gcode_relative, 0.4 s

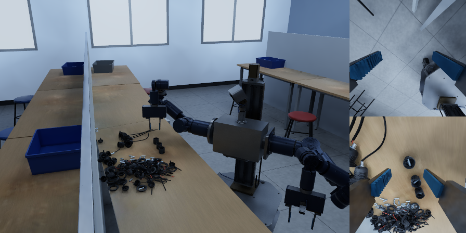R 185 -566 120, 1 1 -100, -47 88 0, 60. L 469 436 -39, 11 2 -99, 2 -100 -2, 92. Base. Head -58 32. Camera 1685 486 871, -81 -48 -34, -51 86 0

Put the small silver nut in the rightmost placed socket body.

M2
